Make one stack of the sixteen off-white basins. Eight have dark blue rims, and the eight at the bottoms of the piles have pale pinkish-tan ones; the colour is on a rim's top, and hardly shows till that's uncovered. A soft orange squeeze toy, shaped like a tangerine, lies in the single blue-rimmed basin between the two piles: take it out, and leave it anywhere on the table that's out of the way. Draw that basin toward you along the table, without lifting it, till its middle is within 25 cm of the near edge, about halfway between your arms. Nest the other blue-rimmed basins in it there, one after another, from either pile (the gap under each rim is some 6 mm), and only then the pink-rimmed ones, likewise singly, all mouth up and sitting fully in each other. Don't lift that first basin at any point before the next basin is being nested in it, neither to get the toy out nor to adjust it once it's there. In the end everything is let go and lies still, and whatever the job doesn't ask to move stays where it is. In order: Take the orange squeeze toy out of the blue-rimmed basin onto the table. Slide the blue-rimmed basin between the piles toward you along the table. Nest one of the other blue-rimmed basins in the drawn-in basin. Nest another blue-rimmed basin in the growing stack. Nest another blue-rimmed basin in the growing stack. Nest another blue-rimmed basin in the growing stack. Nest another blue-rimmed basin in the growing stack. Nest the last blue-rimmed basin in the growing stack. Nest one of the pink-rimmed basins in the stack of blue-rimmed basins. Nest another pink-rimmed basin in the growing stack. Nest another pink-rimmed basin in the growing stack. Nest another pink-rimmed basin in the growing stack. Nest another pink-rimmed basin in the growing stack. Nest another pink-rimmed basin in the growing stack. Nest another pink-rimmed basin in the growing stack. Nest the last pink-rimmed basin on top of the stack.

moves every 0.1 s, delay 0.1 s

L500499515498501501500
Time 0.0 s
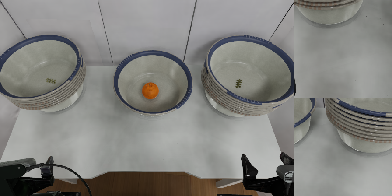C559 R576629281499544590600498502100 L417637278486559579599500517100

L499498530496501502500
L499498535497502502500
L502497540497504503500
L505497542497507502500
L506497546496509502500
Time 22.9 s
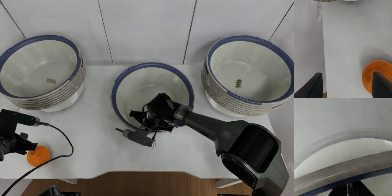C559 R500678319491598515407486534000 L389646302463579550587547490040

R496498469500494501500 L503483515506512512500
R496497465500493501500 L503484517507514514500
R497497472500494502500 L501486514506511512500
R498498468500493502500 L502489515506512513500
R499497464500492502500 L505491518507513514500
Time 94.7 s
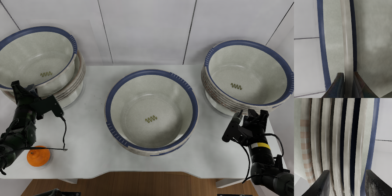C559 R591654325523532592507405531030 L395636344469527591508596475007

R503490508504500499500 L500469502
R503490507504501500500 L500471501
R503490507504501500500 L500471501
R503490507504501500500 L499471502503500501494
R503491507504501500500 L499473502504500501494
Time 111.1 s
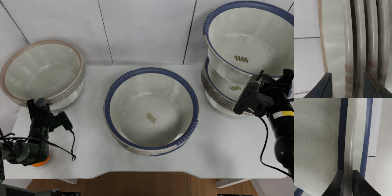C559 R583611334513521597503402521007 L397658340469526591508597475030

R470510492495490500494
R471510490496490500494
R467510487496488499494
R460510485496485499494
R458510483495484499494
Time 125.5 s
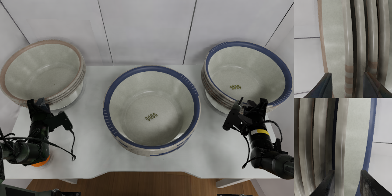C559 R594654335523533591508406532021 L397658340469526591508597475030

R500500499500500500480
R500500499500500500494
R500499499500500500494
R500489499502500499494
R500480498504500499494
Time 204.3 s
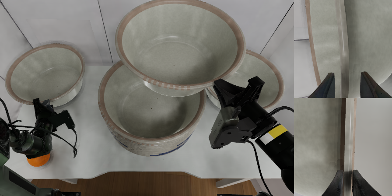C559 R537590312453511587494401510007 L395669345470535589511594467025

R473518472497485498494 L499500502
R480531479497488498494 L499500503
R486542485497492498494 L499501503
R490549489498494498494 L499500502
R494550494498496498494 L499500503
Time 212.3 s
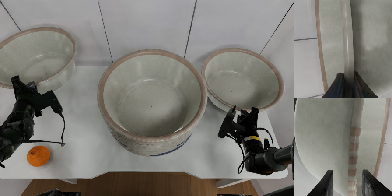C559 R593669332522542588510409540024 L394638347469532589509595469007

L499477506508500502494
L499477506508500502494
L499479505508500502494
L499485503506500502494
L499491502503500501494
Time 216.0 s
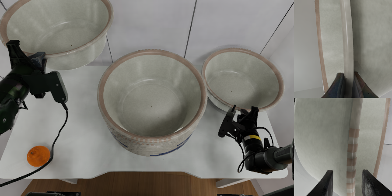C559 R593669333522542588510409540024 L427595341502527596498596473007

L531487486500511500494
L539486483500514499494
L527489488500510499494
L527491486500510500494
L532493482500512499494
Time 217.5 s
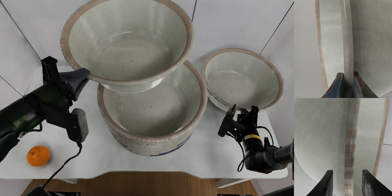C559 R593669333522541588510409540024 L465586316551525582486597479007

R501502502 L526516466499516500494
R501503502 L520525475499512500494
R501503502 L513533484499508499494
R501503502 L508539490500505499494
R502503504 L506541494
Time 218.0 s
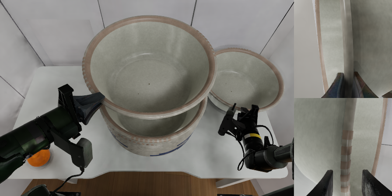C559 R593668334522541589509409539024 L473597306565527571481596481007

R502504505 L505540497
R502504505 L504534499
R502504504 L503528499
R502504503 L502522499
R502503503 L502518500
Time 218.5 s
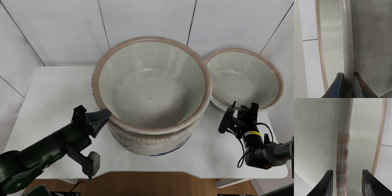C559 R594668337522540589509409539024 L474613304566528570479596481007

R501504502 L502513500
R501504501 L502510500
R501503501 L501508500
R501503501 L501508500
R501503501 L502508500
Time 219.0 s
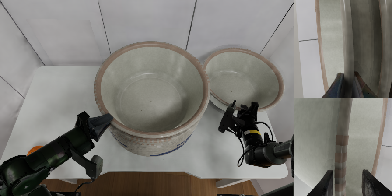C559 R594669338522541589509409540024 L474620304566527570480596481007

R501502501 L502508500500500498494
R501503501 L502508500
R501503500 L502507500
R501503500 L502504500
R501503500 L502502500
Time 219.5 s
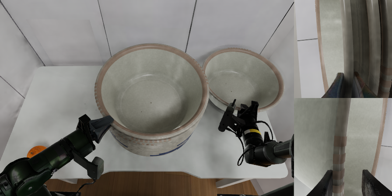C559 R594668338522541589509409540024 L474622304566526570481596482007

R501503500 L502501500
R501502499 L502501500
L502501500
L502502500
L501502500
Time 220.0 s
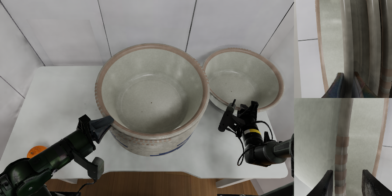C559 R594669338522541588510409540024 L474622304566525570482597482007

hold
hold
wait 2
L500503500
L500507500
L500507500
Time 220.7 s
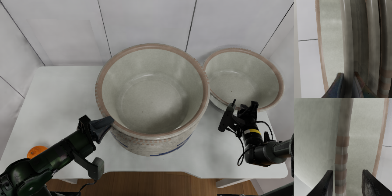C559 R594669338522541588510409540024 L474623304566525570483597482007

L500506501
L500503501
hold
L500501500500500500514
L500501500500500501514
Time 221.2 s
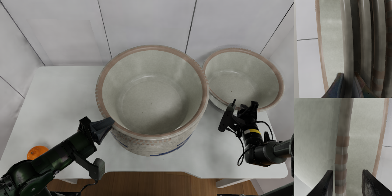C559 R594669338522541588510409540024 L474624304566524571484597482009

R500500500500500500476 L499503499500500501510
R500500500500500500476 L498506497
R500499500500500500490 L491504491
R500498500500500500494 L485502485498500503500
R500488500503500499494 L475506490495496506500
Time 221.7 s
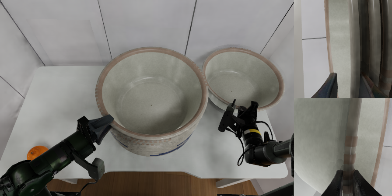C559 R594669338522542588510409541008 L473621302567521571486598485020

R500478500506500498494 L469511498491491508500
R500464499510500498494 L466513504489487509540
R500452500513500497494 L467519506486486510540
R500448502515500496494 L470521506487487510540
R500447502513500497494 L470520505487487510540
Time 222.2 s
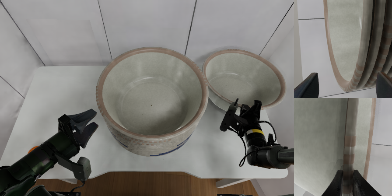C559 R594662337522538590509407537007 L462619304556527578484596478062

R500443503511500497494 L469520503487487509532
R501440505511501497494 L470519502486487508514
R501448507511500497494 L477519500488490507500
R502451508510500497494 L480518499489492506500
R502453507510500497494 L481518498490492505500
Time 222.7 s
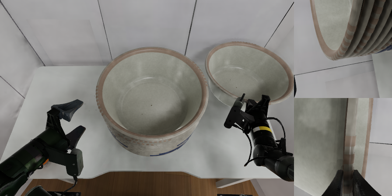C559 R594650335523535591508406534007 L452620306542537583483593467099

R501453507510500498494 L482518498490493505500
R501455507510500498494 L484518497490494505500
R501457507510500498494 L486517497490495505500
R501459507510500498494 L489517496491496504500
R501460507510500498494 L491518495491497503500
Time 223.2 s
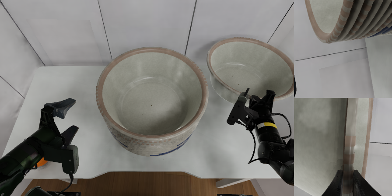C559 R594644336523535591508406534007 L447620307534542585484591462099

R501460507511500497494 L492518495490497503500
R501460507511500497494 L492518495490497503500
R500460507511500497494 L493517495491497503500
R500463507511500497494 L495518495491498503500
R501466506511500497494 L496518495491499503500
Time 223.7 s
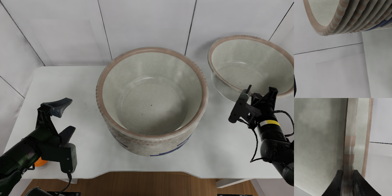C559 R594641336523535591508406534007 L444620307530544585485590459099

R501468506511500498494 L496518496492499504500
R500468506511500498494 L496518496492499504500
R500468506511500498494 L497518495492499504500
R500468506511500498494 L497515496494499503500
R500472506509500498494 L498510497496500502500
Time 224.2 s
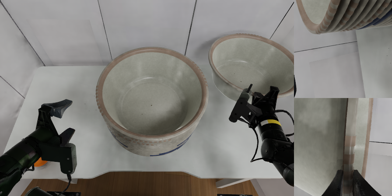C559 R594639336523534591508406533007 L444622306529548583484588455099

R500479505507500498494 L499506499
R500489502504500499494 L500504499
R500497500 L501503499
hold
hold
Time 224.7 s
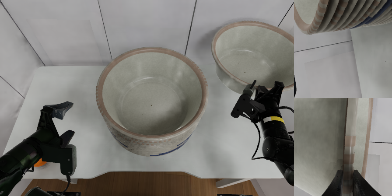C559 R594632338524526594506403525007 L443624306528550582482586453099

hold
hold
hold
hold
hold
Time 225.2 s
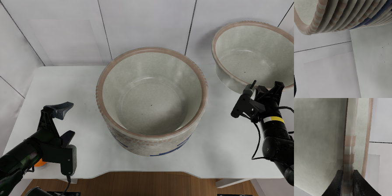C559 R594632338524526594506403525007 L443624306528551582483586452099

R500482499
R500463497
R499443496
R499431496
R492429495499498500494
R486432495497496500494
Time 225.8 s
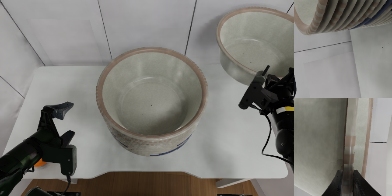C559 R593613337523525594507403524007 L443624306528551582483586453099

R471442493497491500494
R458450492497487500494
R453467491497485499494
R454480490497485500494
R457488490497486500494
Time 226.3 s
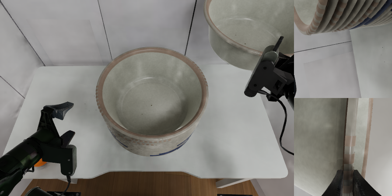C559 R577589334507525597502403525007 L443624306528551582483586453099

R469493492497490499494
R469496490498490500494
R467497487499488499494
R462497485500486499494
R471498488500489499494
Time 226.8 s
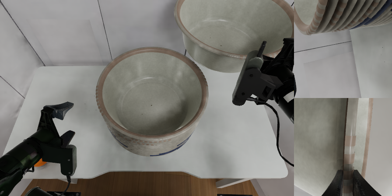C559 R564587331492527596497404527007 L443624306528551582483586453099

R470500486499489500494
R467502483499487499494
R462504479498485499494
R473504485498489499494
R474505483498489499494
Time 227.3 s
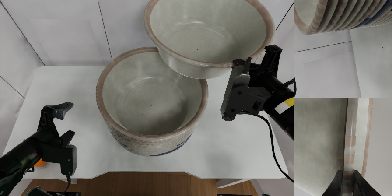C559 R549585324473525593493403524007 L443624306528551582483586453099

R473506479498488499494
R467505474498485499494
R467507471498484499494
R468509470498484499494
R470511469498484498494
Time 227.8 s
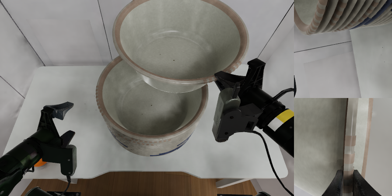C559 R537585314455525586488403522007 L443624306528551582483586453099

R476523474498487498494
R483534479499489498494
R487541483499491498494
R491543490500494499494
R494542495500497500494
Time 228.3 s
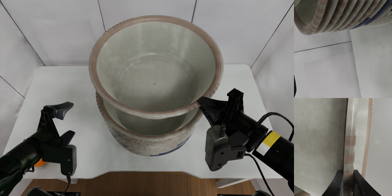C559 R528597303441528576482404522007 L443624306528551582483586453099

R498539499
R499525501
R500521501
R500519501
R500520501
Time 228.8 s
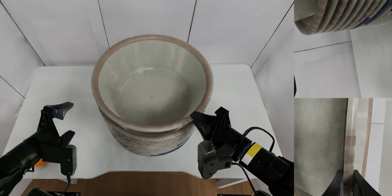C559 R528612302440528575483404522007 L443624306528551582483586453099

R500518501
R499515501
R499511501
R499509501
R499509501
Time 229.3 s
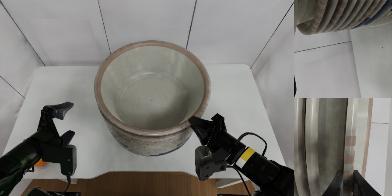C559 R528618302440528575483404522007 L443624306528551582483586453099

R500509500
R500510500
R500510501
R500508501
R500506501
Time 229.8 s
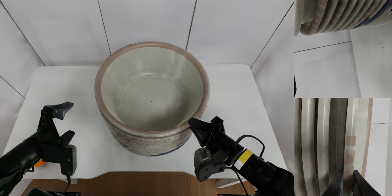C559 R528620302439526575484403521007 L443624306528551582483586453099

R500506501
R500506501
R500505501
R500506501
R500505501
R500505501
R500504501
